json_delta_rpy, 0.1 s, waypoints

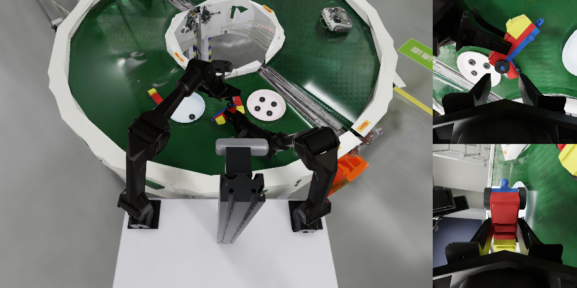R 381 -6 107, 66 72 -20, 1 -28 -96, 31. L 411 -4 169, 25 -35 -90, 33 91 -26, 41. Camera -191 30 936, 47 0 -88, 3 -100 1

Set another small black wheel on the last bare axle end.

{"right": {"position": {"x": 0.9, "y": 0.0, "z": -2.0}, "rotation": {"roll": -0.1, "pitch": 0.0, "yaw": -0.4}, "grip": 0.18}, "left": {"position": {"x": 10.7, "y": 40.5, "z": 11.5}, "rotation": {"roll": 0.5, "pitch": 0.2, "yaw": -0.3}, "grip": 0.43}}
